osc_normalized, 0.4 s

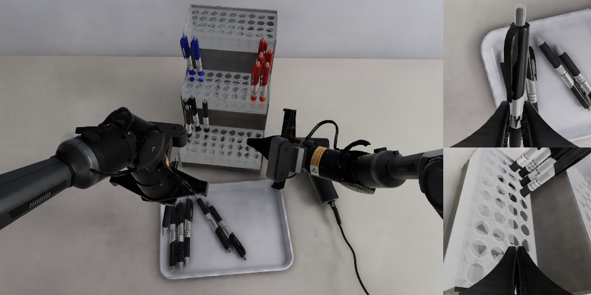R 423 -36 75, 45 80 -38, 74 -11 66, 0. L 272 124 115, 7 -7 -100, -12 -99 6, 10. Camera 12 5 718, 52 4 -85, 4 -100 -2

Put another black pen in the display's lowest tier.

[0.000, 0.000, 0.000, 0.000, 0.000, 0.000, 1.00, 0.062, 0.122, 0.191, -0.109, -0.431, -0.044, 1.00]
